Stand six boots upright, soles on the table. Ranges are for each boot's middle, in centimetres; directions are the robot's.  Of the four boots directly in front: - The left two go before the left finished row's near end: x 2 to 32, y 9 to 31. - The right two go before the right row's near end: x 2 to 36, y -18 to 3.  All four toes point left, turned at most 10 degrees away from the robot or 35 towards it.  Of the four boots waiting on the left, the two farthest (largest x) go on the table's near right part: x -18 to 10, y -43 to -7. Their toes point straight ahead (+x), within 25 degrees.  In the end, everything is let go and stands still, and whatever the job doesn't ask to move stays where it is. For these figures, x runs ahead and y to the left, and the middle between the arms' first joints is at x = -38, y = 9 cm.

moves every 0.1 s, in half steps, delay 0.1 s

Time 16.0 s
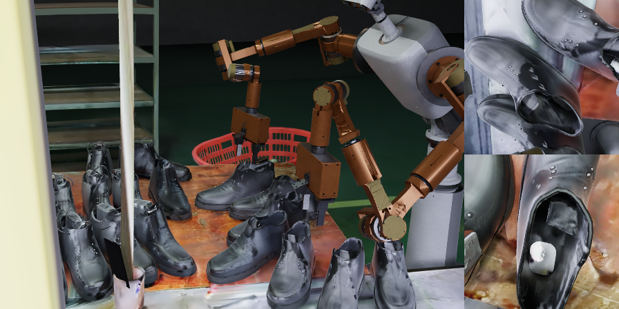C519 R512672732488599494452499588084e498614815 L550654580495600498475500597084e591654566

R498500508495522505500e511538505
R498500506497512503500e507522506
Re503508503
hold
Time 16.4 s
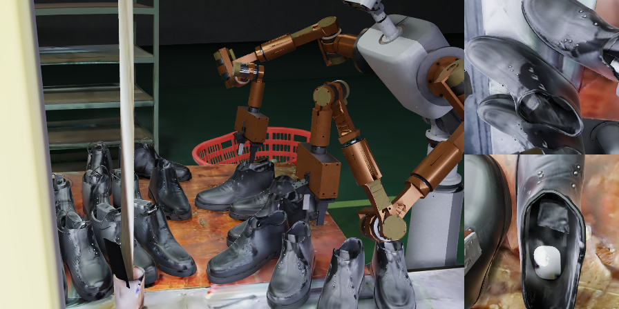C519 R512672733484599493461500592084e499620816 L550654580495600498475500597084e591654566

hold
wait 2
R500512500
R502524501498502499500
R501528502
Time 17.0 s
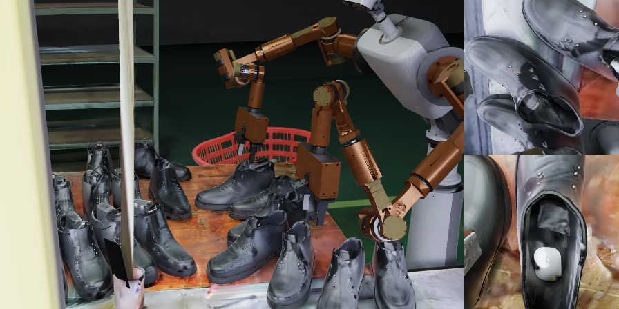C519 R512673733484598492462501593084e500621817 L550654580495600498475500597084e591654566

R501528502
R502528501
R500528500
R500530500
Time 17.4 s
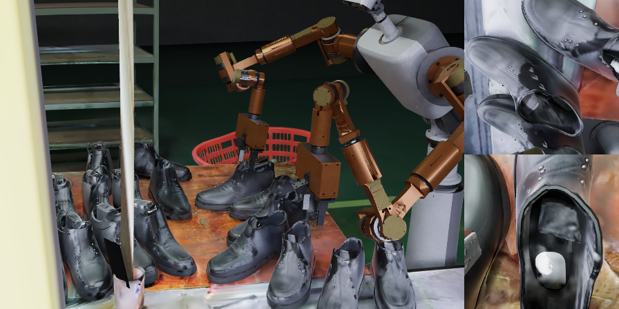C519 R512679733484598492462502593084e501624818 L550654580495600498475500597084e591654566

R500530500e501502504
R501528502e501500504
R499526502
R500528500
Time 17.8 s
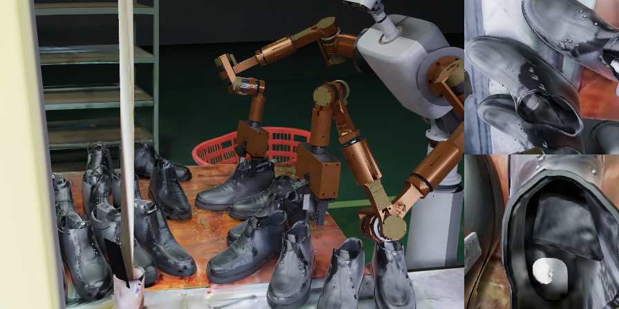C519 R513685733484598492462502593084e501625819 L550654580495600498475500597084e591654566

R500522500
R500510500501502498460
R500502500501502498460
R500500500500500500460
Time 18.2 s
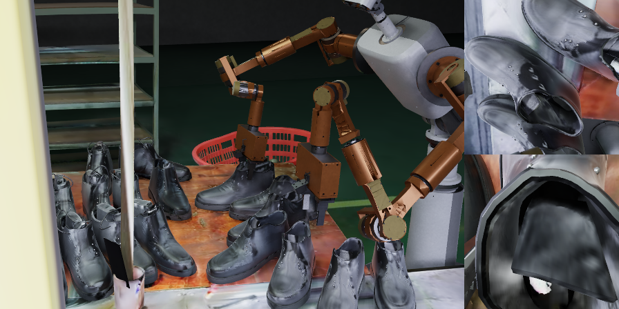C519 R512688734484599493463501593063e502626820 L550654580495600498475500597084e591654566

R501500498500500500460
R501500498500500500460
R500500500500500500460
R500478500
